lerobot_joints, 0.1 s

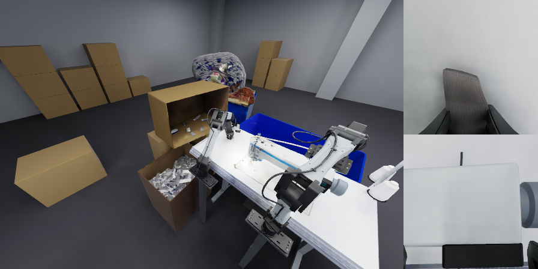R joints -12 77 98 -83 -6 -11, 277 -271 313, 49 0 -87, 1 -100 0, 98. L joints 17 137 112 -59 12 56, 474 345 15, 16 -16 -97, -63 -78 2, 29. Camera -417 -184 792, 56 57 -60, 71 -70 0
{"right_j1.pos": -12.3, "right_j2.pos": 76.6, "right_j3.pos": 98.2, "right_j4.pos": -82.8, "right_j5.pos": -5.9, "right_j6.pos": -11.0, "right_grip.pos": 100, "left_j1.pos": 17.5, "left_j2.pos": 137.0, "left_j3.pos": 112.0, "left_j4.pos": -58.8, "left_j5.pos": 11.5, "left_j6.pos": 55.6, "left_grip.pos": 29}

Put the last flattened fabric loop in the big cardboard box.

{"right_j1.pos": -12.3, "right_j2.pos": 76.6, "right_j3.pos": 98.2, "right_j4.pos": -82.8, "right_j5.pos": -5.9, "right_j6.pos": -11.0, "right_grip.pos": 100, "left_j1.pos": 21.6, "left_j2.pos": 129.0, "left_j3.pos": 111.2, "left_j4.pos": -62.6, "left_j5.pos": 11.1, "left_j6.pos": 50.2, "left_grip.pos": 0}
